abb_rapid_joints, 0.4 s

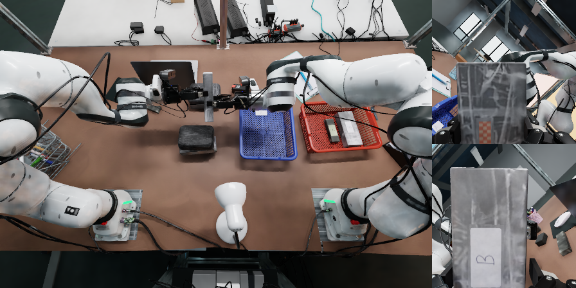R joints 35 24 7 -120 125 116 -108, 410 83 262, 1 100 0, 70 -1 -71, 88. L joints -13 12 -11 -136 -112 103 106, 432 80 291, 3 -100 4, -70 0 72, 72. Camera -11 34 933, 32 2 -95, 0 -100 -2
T_ROB_R: MoveAbsJ [35.0,24.4,7.5,-119.5,124.6,116.0,-108.4], vmax, fine, tool0;
T_ROB_R: g_MoveTo 88.1;
T_ROB_L: MoveAbsJ [-12.8,12.0,-10.6,-136.3,-111.6,102.6,106.1], vmax, fine, tool0;
T_ROB_L: g_MoveTo 72.5;

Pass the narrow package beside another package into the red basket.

T_ROB_R: MoveAbsJ [35.0,24.5,7.5,-119.4,124.4,115.6,-108.3], vmax, fine, tool0;
T_ROB_R: g_MoveTo 38.1;
T_ROB_L: MoveAbsJ [-12.8,12.0,-10.4,-136.3,-111.6,102.7,106.1], vmax, fine, tool0;
T_ROB_L: g_MoveTo 32.8;
